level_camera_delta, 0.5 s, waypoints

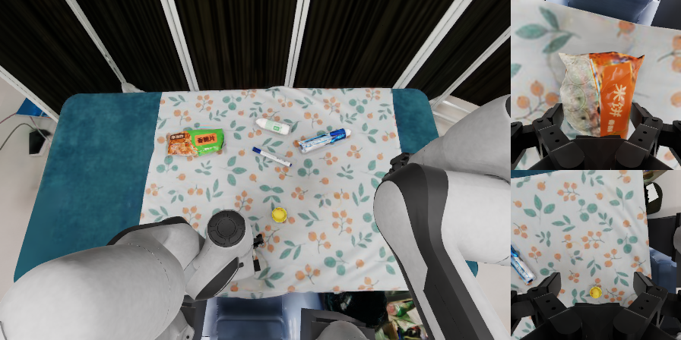R 275 557 151, -1 100 1, -15 1 -99, 85. L -47 828 82, 2 100 -1, -98 2 -22, 78. Camera 881, 0 93 37, 100 0 0

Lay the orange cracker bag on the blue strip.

L328482596499486502501
